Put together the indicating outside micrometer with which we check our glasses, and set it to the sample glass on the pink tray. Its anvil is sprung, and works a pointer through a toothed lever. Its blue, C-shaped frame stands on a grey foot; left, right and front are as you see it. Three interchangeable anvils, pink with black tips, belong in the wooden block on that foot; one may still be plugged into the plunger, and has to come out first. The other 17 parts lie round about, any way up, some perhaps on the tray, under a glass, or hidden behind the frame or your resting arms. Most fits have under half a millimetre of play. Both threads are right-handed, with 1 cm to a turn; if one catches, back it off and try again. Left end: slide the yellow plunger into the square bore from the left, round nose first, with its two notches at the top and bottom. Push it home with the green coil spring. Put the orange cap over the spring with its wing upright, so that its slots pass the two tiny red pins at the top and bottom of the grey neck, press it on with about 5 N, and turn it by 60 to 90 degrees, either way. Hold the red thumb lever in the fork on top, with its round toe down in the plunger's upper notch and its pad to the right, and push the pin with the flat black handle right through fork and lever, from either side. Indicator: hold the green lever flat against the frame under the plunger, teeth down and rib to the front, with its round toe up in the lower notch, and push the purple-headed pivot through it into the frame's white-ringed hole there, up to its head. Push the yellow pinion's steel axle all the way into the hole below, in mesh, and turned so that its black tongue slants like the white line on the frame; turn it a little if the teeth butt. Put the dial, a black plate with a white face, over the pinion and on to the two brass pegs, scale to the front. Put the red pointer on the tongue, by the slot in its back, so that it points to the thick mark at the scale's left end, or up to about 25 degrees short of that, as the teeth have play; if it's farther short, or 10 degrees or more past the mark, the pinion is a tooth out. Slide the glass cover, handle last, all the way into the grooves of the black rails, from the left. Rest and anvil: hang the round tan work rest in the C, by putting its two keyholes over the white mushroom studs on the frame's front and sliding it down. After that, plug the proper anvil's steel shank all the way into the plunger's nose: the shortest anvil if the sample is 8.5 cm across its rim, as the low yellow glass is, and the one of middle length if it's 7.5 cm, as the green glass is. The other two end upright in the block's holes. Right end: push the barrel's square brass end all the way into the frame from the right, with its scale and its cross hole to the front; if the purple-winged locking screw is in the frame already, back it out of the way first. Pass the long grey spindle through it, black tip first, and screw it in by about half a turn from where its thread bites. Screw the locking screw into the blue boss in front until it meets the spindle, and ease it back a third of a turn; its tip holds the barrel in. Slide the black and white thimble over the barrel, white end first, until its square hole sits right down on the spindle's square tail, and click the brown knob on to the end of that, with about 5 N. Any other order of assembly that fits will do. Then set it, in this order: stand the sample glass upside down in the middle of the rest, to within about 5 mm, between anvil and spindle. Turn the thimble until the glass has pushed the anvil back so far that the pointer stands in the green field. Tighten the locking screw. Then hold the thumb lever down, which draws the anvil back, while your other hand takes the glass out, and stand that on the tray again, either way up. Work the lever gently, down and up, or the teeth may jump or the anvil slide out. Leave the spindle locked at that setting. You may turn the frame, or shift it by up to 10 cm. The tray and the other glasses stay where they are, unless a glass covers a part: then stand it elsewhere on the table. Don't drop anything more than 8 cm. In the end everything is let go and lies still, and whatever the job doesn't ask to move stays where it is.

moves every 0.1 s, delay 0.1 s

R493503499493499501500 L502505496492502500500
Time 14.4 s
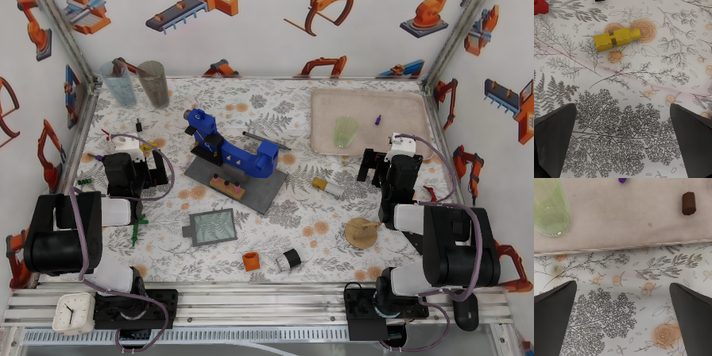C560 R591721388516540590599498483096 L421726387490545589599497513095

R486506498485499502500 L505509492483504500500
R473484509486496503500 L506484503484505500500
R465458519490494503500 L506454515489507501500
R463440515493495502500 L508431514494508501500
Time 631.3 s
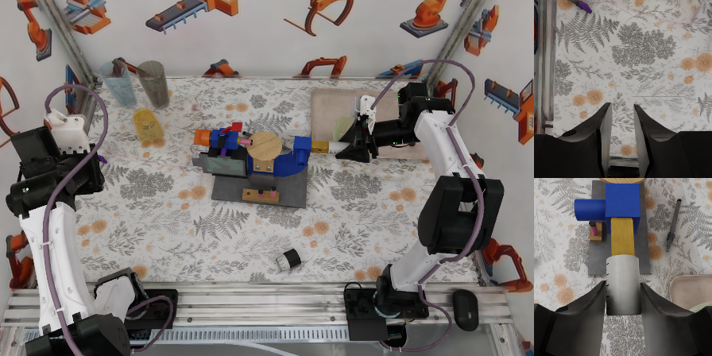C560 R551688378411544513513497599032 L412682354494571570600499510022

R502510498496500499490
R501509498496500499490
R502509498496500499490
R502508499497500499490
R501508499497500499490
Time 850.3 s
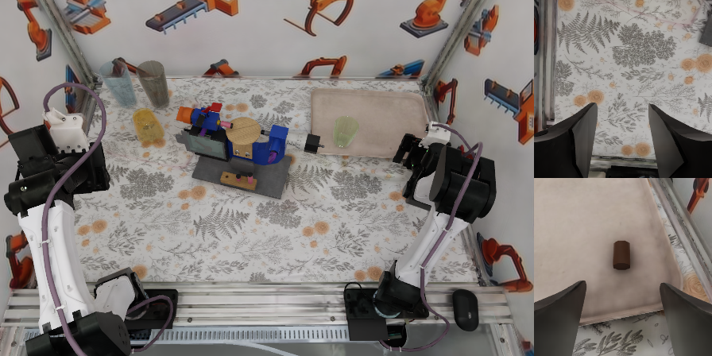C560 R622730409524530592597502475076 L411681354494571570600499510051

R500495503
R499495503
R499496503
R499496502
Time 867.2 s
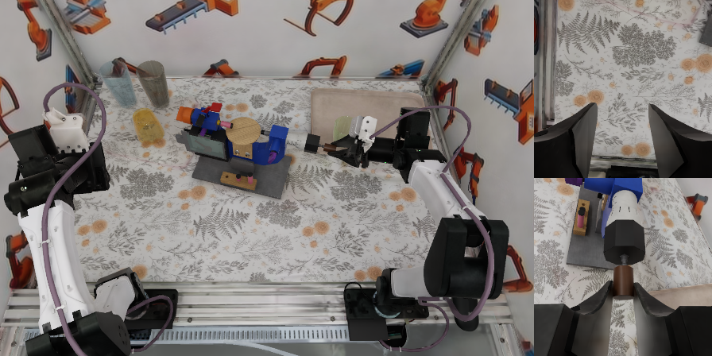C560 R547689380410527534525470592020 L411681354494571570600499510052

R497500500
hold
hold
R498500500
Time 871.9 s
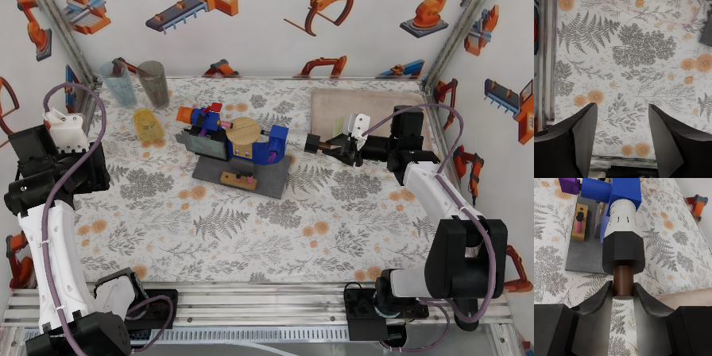C560 R543689381410527535527471592020 L411681354494571570600499510052

R495500500
R495500500
R495500500
R495500500
R495500500
R495500500
R495500500
R495500500
R495500500
R495500500
R496500500
R496500499
R497500499
R497501498
R498501498
R499500498
R500500498
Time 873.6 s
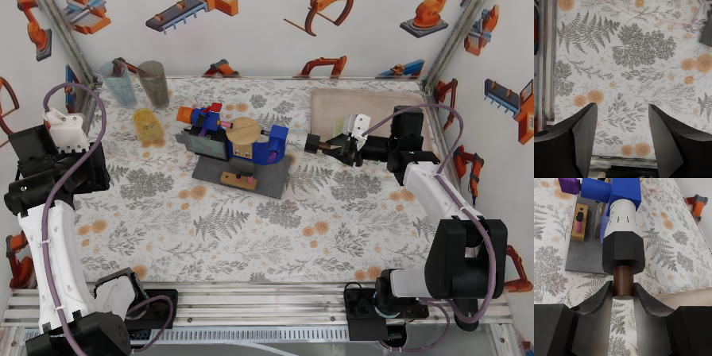C560 R543689381410527535527471592020 L411681354494571570600499510052

R502500499
R502500498
R501500498
R501500498
R501500498
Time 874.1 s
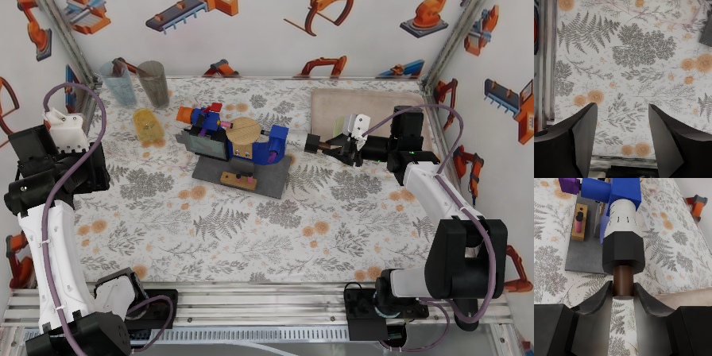C560 R543689381410527535527470592020 L411681354494571570600499510052

R501500498
R501500498
R501500498
R501500498
R501500498
R501500498
R501500498
R501500498
R501500498
R501500499
hold
R500500499
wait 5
R499500499500499500515
R500500499500499500515
R500500499500499500513
R503500500
R504500501
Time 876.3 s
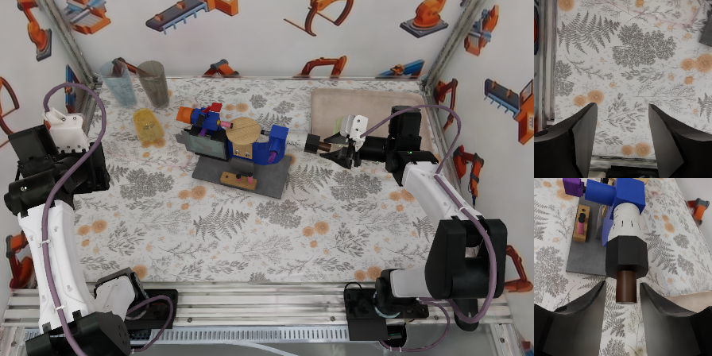C560 R542689380410527533525470592034 L411681354494571570600499510052

R504500500
R503500500
R502500500
R502500500
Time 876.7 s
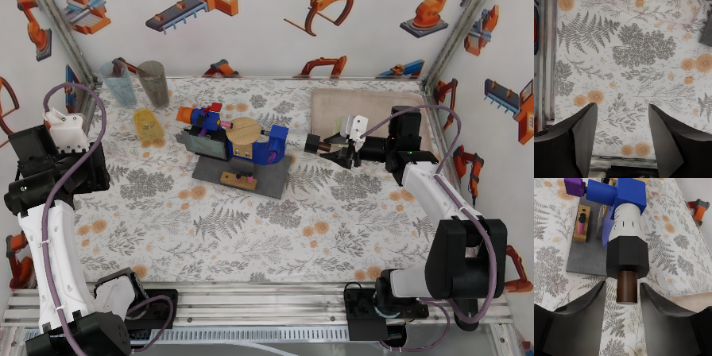C560 R542689380409527533524469592034 L411681354494571570600499510052

R502500501
R502500501
hold
hold
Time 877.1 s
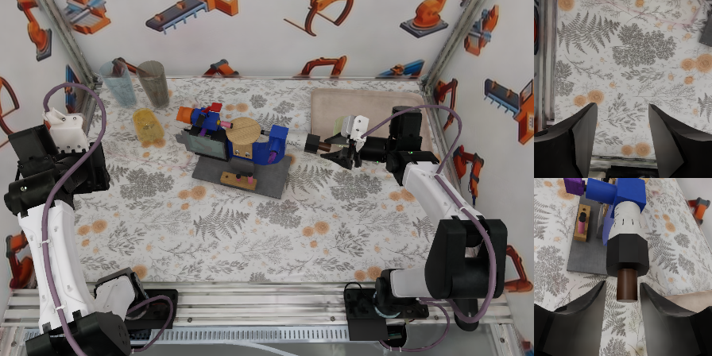C560 R543689380410527533525470592034 L411681354494571570600499510052

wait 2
R501499497500499500500
R503500495500498500500
R509499490499497500500
R514497486499497500500
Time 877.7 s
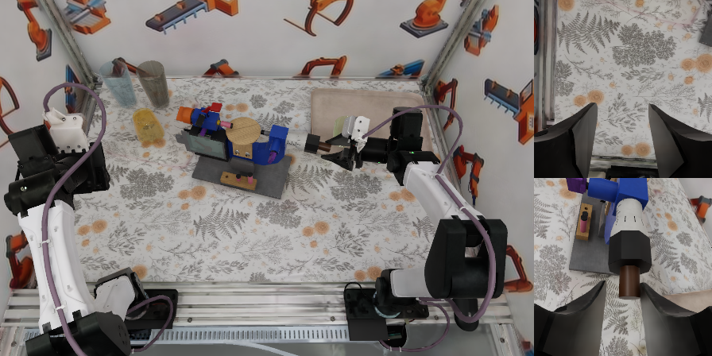C560 R544690379409527532524472593034 L411681354494571570600499510052

R523497489496501498500
R528499492493505496500
R533499500489510495500
R536502505485514493500
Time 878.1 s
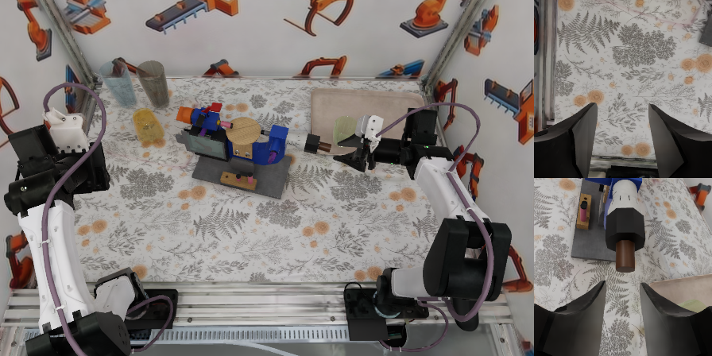C560 R552688378411530535528475593034 L411681354494571570600499510052

R537507507482517492540
R537510507481518490540
R535512509480520490540
R534513512480522490523
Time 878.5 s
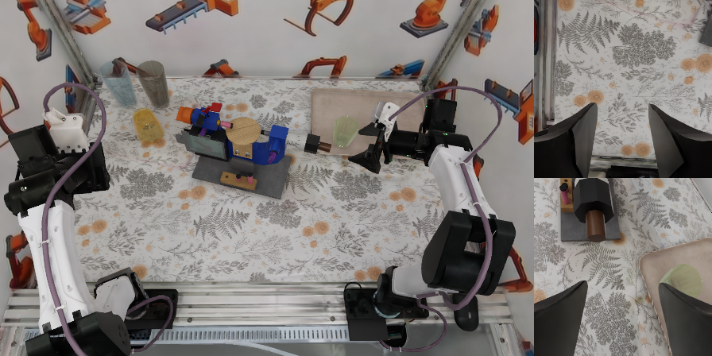C560 R563687382419540544541484590076 L411681354494571570600499510052

R529516514480524490516
R526518516481525491505
R520521518482526491500
R515521522483526491500
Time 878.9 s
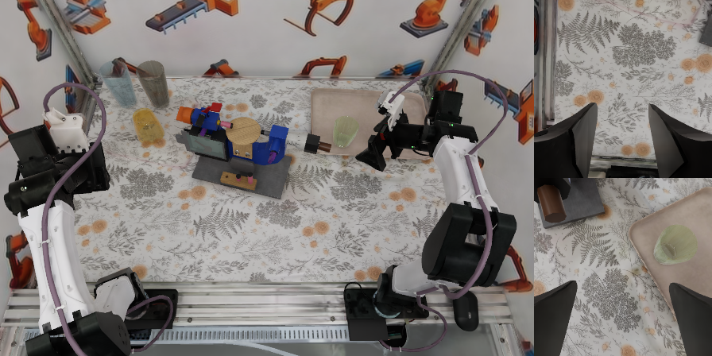C560 R571691386433554550557496582095 L411681354494571570600499510052

R507518529487527492500
R503513535492528492500
R500510537496530494500
R499507538499531495500
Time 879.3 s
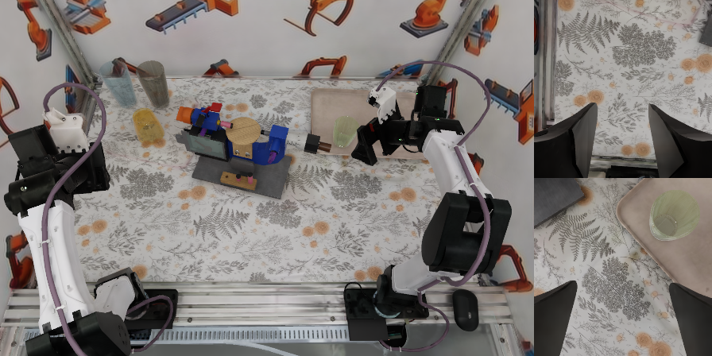C560 R571698390448567553574505568095 L411681354494571570600499510052

R499507538500532496500
R500509536500533496500
R502511535501533496500
R504510535502533496500
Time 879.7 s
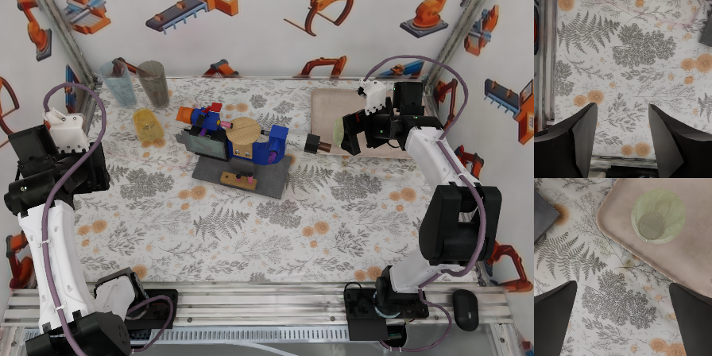C560 R569703398464572559588505547095 L411681354494571570600499510052

R506507535504532497500
R508504535505530497500
R508497532507525497500
R506494529508521497500
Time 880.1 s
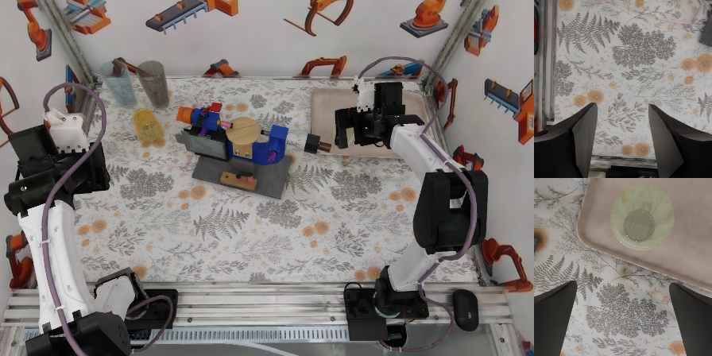C560 R568709403481576562597505524095 L411681354494571570600499510052

R504493526508517497500
R501495524508515497500
R501496522507513497500
R500496521507512497500
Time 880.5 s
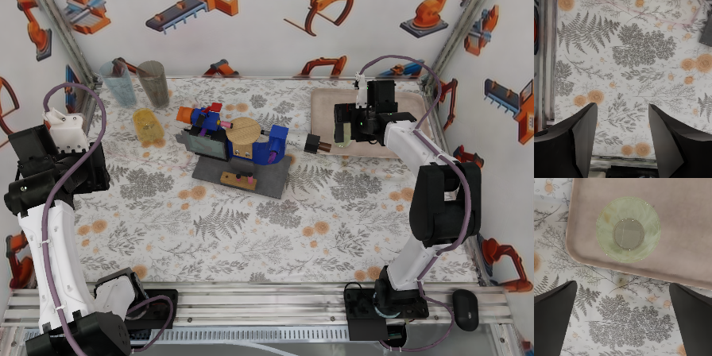C560 R569712407491577564599503510095 L411681354494571570600499510052

R500495521507511498500
R500494521508511498500
R500492519508509498500
R500491516508507497500
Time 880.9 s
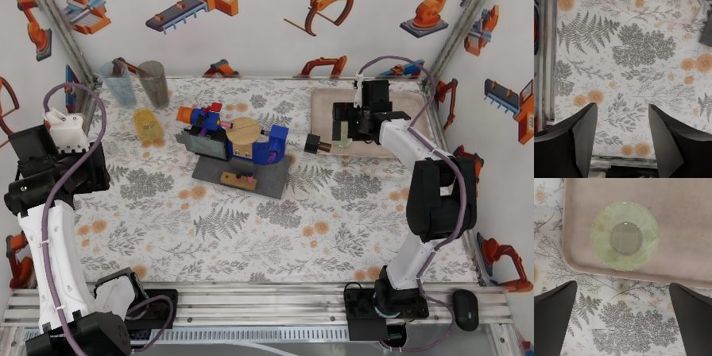C560 R569714409495577564600503504095 L411681354494571570600499510052

R500489515508506497500
R500489515508505497500
R500489514507504498500
R499490514507504498500
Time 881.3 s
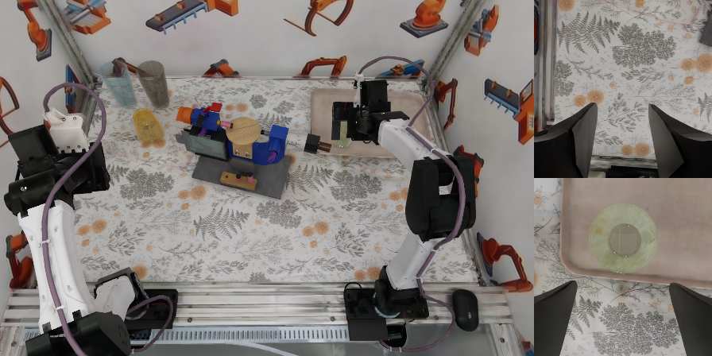C560 R569713410497576565600502502095 L411681354494571570600499510052

R499491512506503498500
R500494508505503498500
R502497505502502499500
R502499502
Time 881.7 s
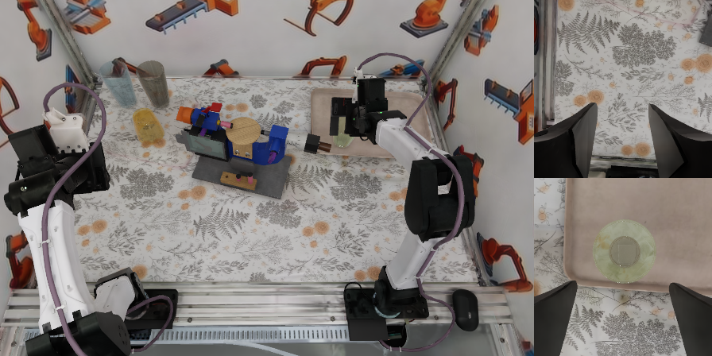C560 R568711412500573569600501500095 L411681354494571570600499510052

hold
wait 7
R500502498
R499504505502499500493
R498506512504499501493
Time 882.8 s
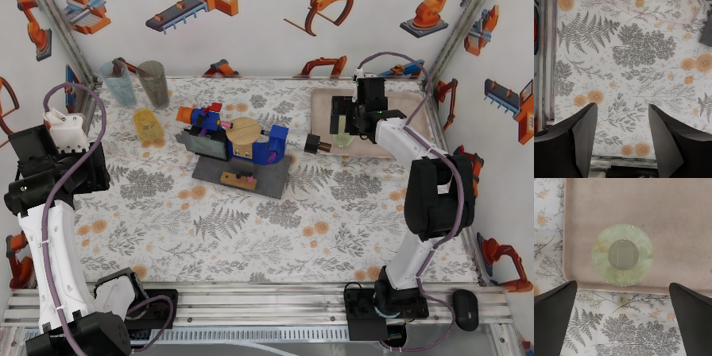C560 R569711413500572569600500499094 L411681354494571570600499510052

R498514517505499501495
R498519518505499501500
R498517515504498501500
R499516509502498500500
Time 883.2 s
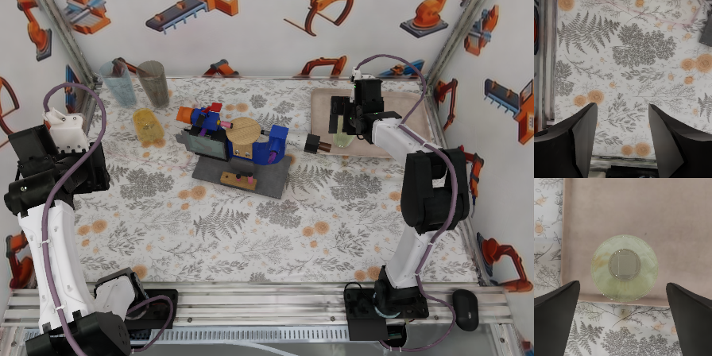C560 R568715417500571571600501499089 L411681354494571570600499510052

R500516504500499500500
R500516501499499500500
R501514500
R501512500499499500500
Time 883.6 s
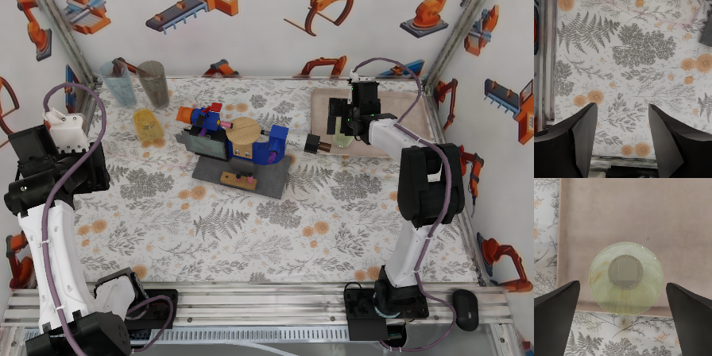C560 R568719419500571571600501499089 L411681354494571570600499510052

R500512501
R501512503498499500500
R501513504
R501510505
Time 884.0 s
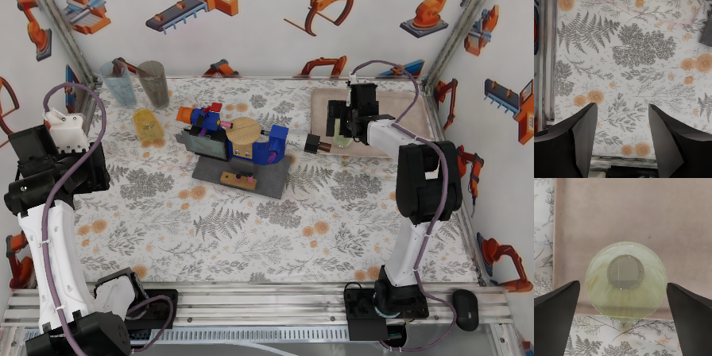C560 R568722419500572569600500499089 L411681354494571570600499510052

R501505503
R501500503
R501498504
R501498504
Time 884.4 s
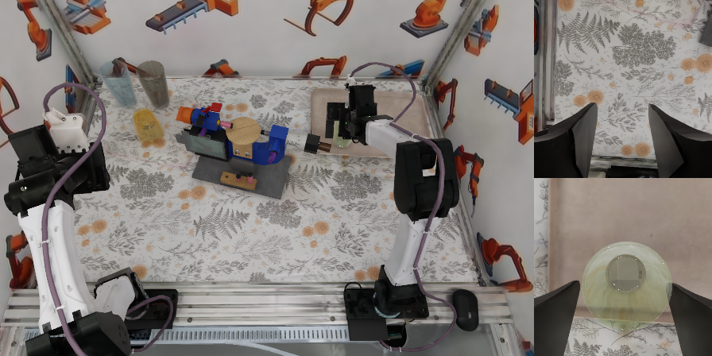C560 R568724420501573568600500499089 L411681354494571570600499510052

R501498503
R501498503
R501499503
R501499502
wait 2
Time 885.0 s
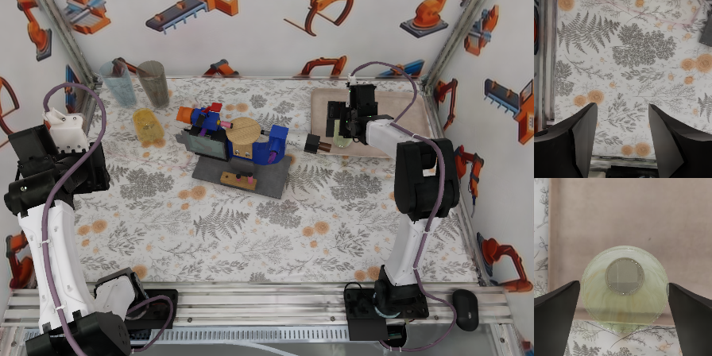C560 R568724420501572569600500499089 L411681354494571570600499510052

hold
hold
R500501499499500500460
R500501499499500500460
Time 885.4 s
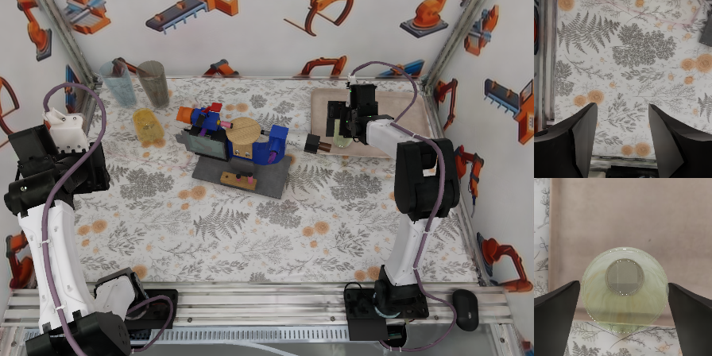C560 R568724420500572569600500499073 L411681354494571570600499510052

R500501499499500500460
R500501499499500500460
R500501499499500500460
hold
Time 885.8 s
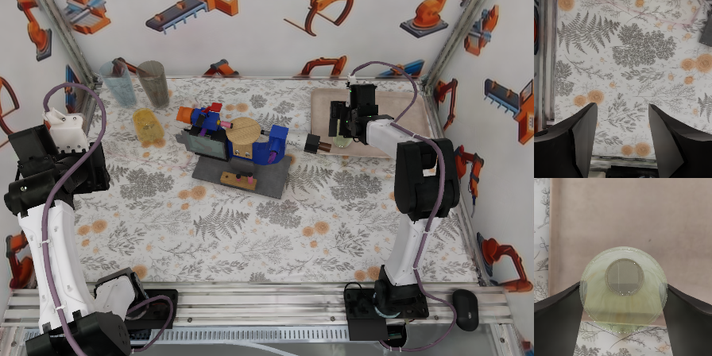C560 R568724421500572569600500499074 L411681354494571570600499510052

hold
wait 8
R501496494497500500490 L513497499502501492536
R502492490495501499490 L526493498503501483536
R503478490495501499490 L537485498506502477521
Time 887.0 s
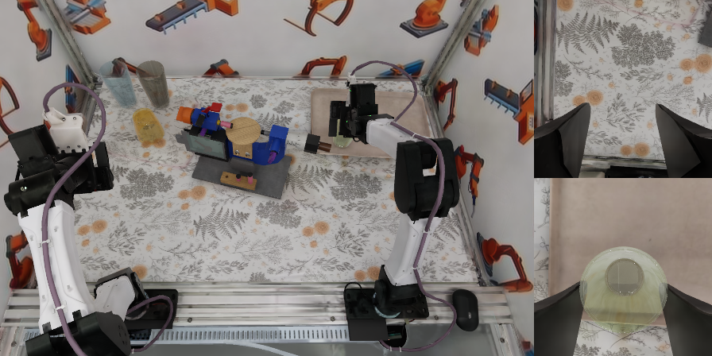C560 R568724420500574567600500500074 L413681354497570571599494509087

R503463492 L544477496508502474500
R499450498503501502490 L542473496509502475500
R494441502509501505490 L540471497509502477500
R491435503513502507490 L537473498508503478500
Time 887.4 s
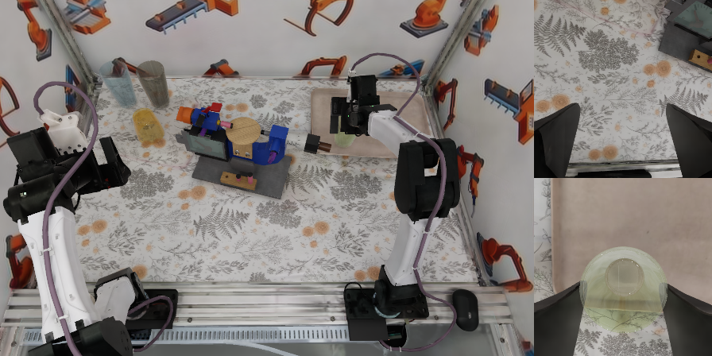C560 R568717419500577564600500500074 L422676354511563577596473508087

R491444504512502506490 L529480498505502483500
R483445502515501510490 L529478498506502483500
R475446499516501513490 L531475498507502482500
R472448497517500515490 L531473499508502483500
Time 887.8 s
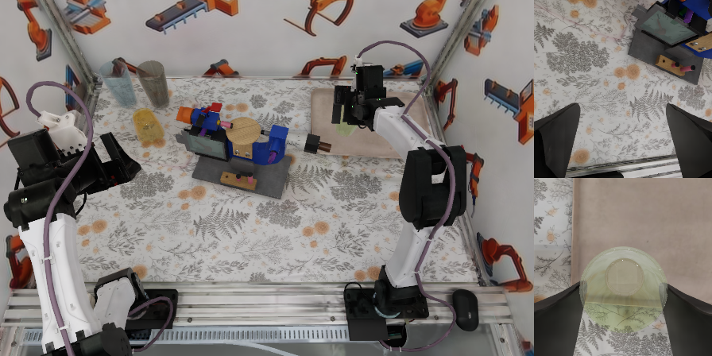C560 R567707420498572570600504498074 L428672354520559578591460507087

R466445496519500518490 L534469500510502480500
R459444496521499522490 L537465502512502477500
R458443493521497523490 L536465503513501476500
R458441489521496523490 L534469504512500477500
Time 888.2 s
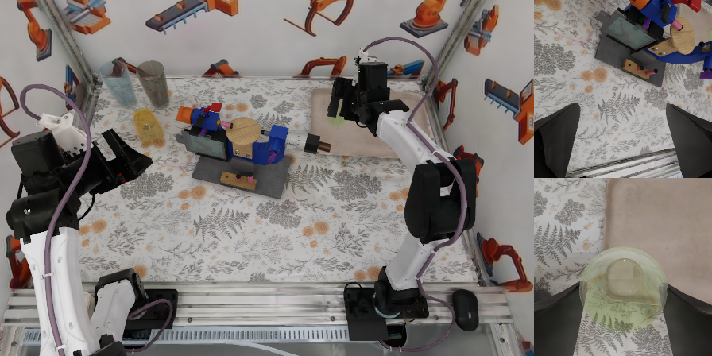C560 R560697418489563577598518499074 L437665353530548582583444503087

R463444489520496521490 L528475505510499479500
R464444485519495521490 L526475506510499480500
R464444482518494521490 L523473506510498480500
R467447480517494520490 L520474507510497482500
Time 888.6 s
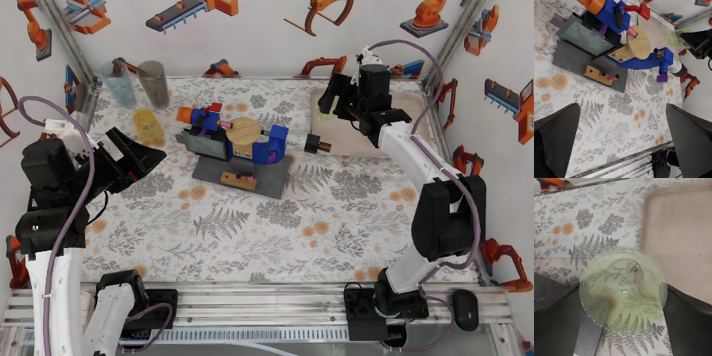C560 R551687414477551583594534505074 L447659352540534585570429496087

R466445478517493521490 L520472507511496481500
R466444476518493522490 L520470507512495480500
R469447477517493520490 L517472507511495482500
R468446475517492521490 L520471506511495481500
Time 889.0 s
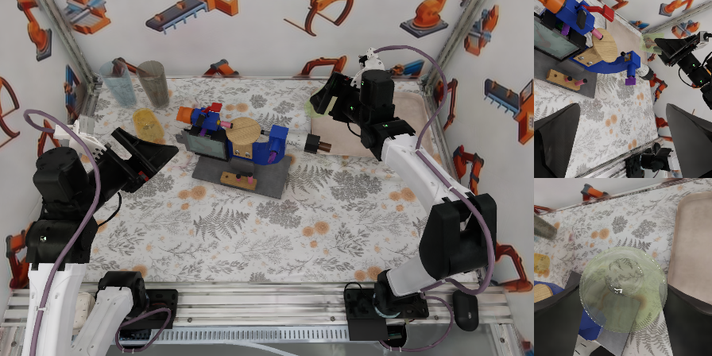C560 R543677407465537586586549514074 L457653351547519586555417488087

R468444474517492522490 L523470504512497479500
R470448475516492521490 L523473502511498480500
R469446473517492522490 L521471503511496479500
R468445471517491523490 L521466504512496477500
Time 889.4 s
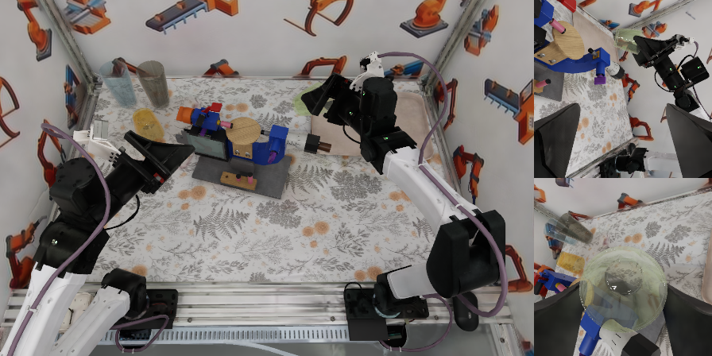C560 R536669402456526586578559522074 L466650350553508585542411483087

R471449472516492521490 L518467503512496479500
R470446471517491522490 L515464504512494477500
R470444469517491523490 L516461504512494475500
R474448471516492522490 L515465504511495477500
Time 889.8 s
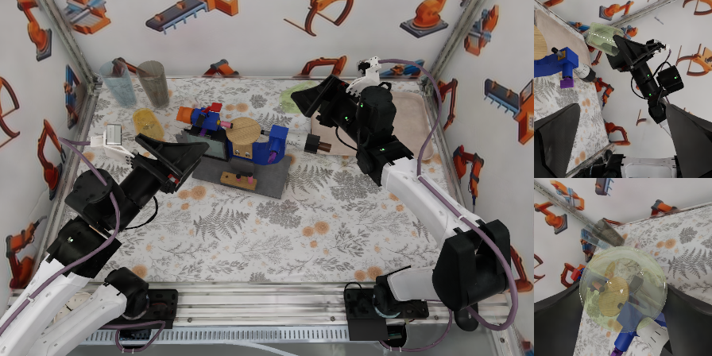C560 R528662396448512584567568532074 L475645348555493583526407475087

R474447467516491523490 L517469506509495476500
R474446465516490524490 L520469505509496475500
R477450466515490522490 L518472502508497477500
R478450462514489522490 L509478502506497483500
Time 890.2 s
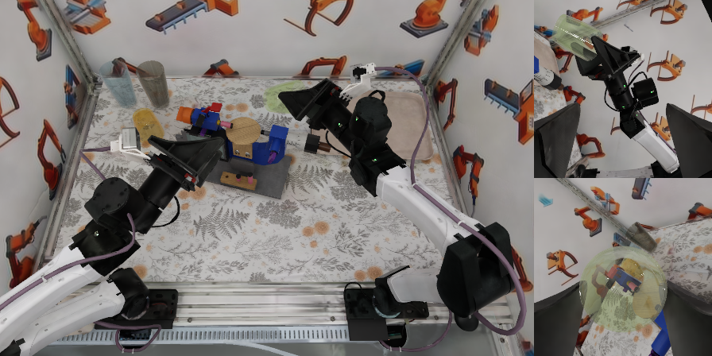C560 R519655390440497580552574542074 L484641348554479581510405469087

R480450458513488523490 L500482501505497488500
R483454459512488522490 L497487500503498491500
R485453454512487523490 L498492499502499494500
R488454453512486523490 L498495499501499495500
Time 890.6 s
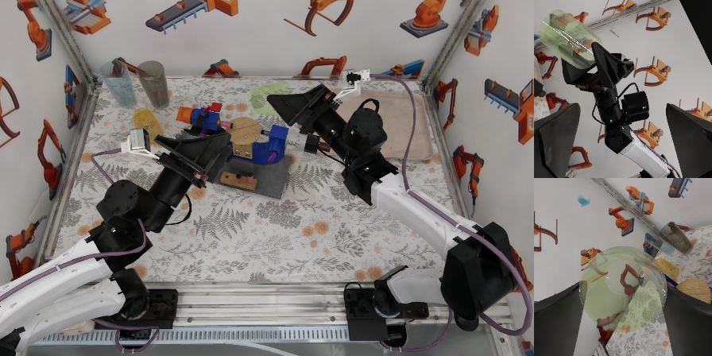C560 R512648383434485574537579550074 L487638349551472581502406466087

R490456453511487521490 L498497499501499496500
R493459455510488519490 L499498499501499497500
R496463458509489517490 L499498499501499497500
R498468461508490516490 L499498500
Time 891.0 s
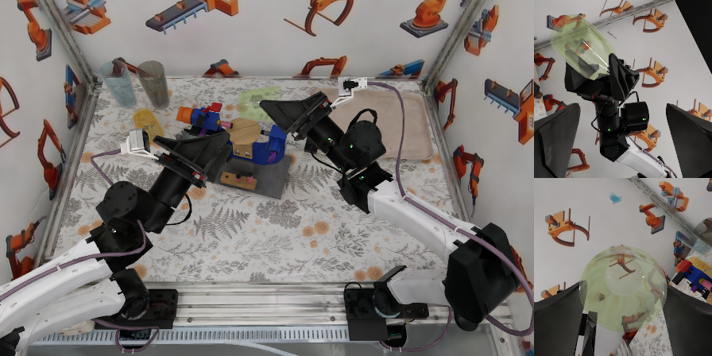C560 R507643374430473566521580556074 L486637348550471581501406465087

R500472465507491514490 L498497500
R501475468507492513490 L499498500
R502476469507493512490
R503476470507494511490
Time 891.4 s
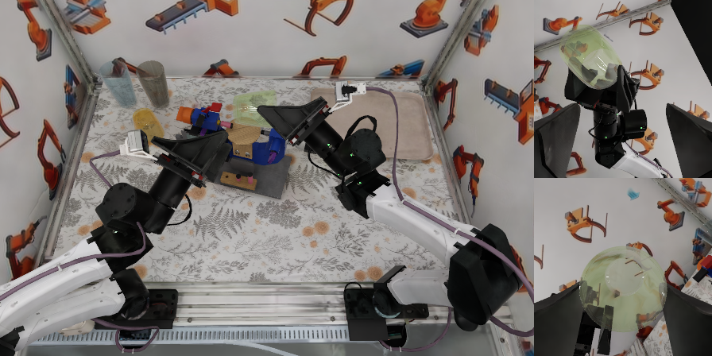C560 R505640370428468561513581558074 L486636348549469582499407465087

R503477470506494511490
R503477471506494510490
R504478473506494510490
R505480477505495509490
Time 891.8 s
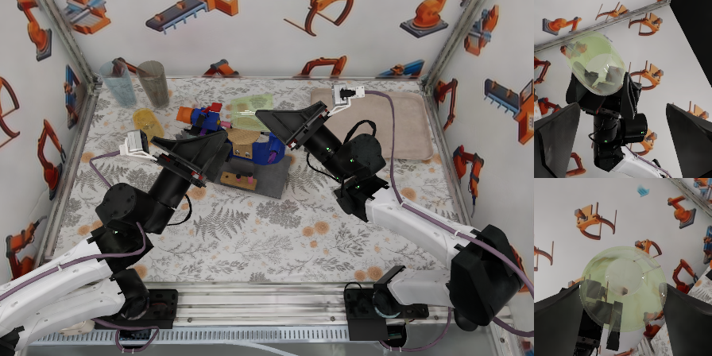C560 R504639366427465558508580559074 L486636348548468582499407464087

R506482479505496508490
R506483480505497508490
R506483480505497508490
R506483480505497508490
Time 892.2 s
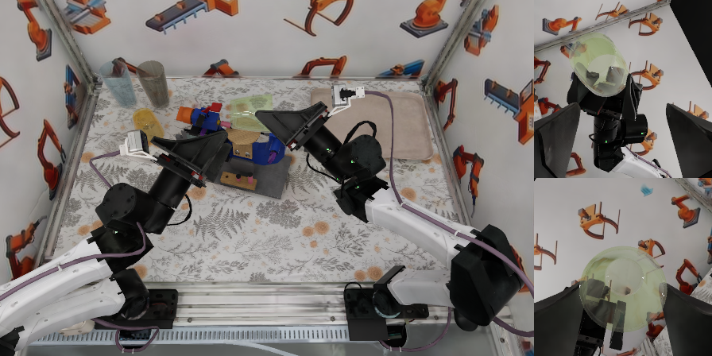C560 R504639365427464557506580559074 L486636348548468582499407464087

R506482484505498507490
R505485490504499505490
R503492495502500503490
hold
